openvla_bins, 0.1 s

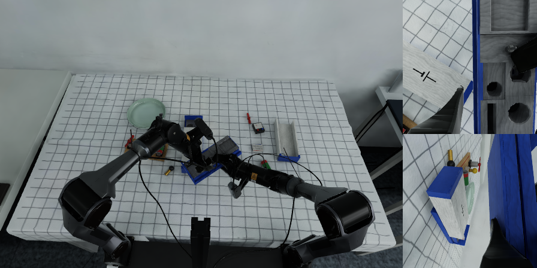R 56 95 867, -85 -27 45, -23 -57 -79, 32. L 1 78 841, 44 41 80, 50 63 -59, 100. Camera 928, 1 -56 -83

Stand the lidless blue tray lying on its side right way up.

128 128 128 128 128 128 0 131 130 131 128 128 128 255
